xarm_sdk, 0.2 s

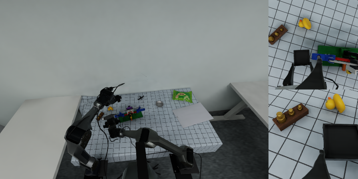R 329 219 78, 71 24 -66, 33 -95 1, 56. L 392 170 275, 40 -1 -92, 25 -96 12, 68. Camera -113 7 984, 66 -1 -75, -5 -100 -3
right.set_servo_cartesian([328.6, 218.8, 77.8, 178.8, -48.8, 20.0])
right.set_gripper_position(470)
left.set_servo_cartesian([391.9, 170.2, 275.1, 172.6, -22.6, 17.5])
left.set_gripper_position(578)

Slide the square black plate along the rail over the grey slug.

right.set_servo_cartesian([328.6, 215.6, 77.9, 179.1, -49.2, 20.1])
right.set_gripper_position(131)
left.set_servo_cartesian([391.9, 170.1, 275.1, 172.6, -22.6, 17.5])
